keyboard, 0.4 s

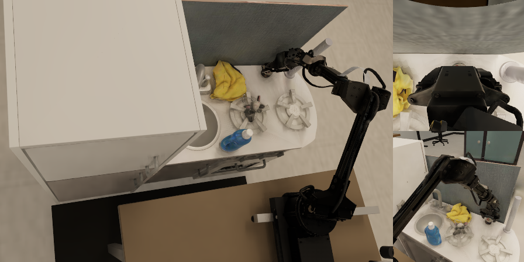R 527 809 514, -7 95 29, 98 1 20, 49. Camera 850, 30 90 31, 95 -32 0

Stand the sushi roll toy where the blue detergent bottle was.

> a2 r36 s8
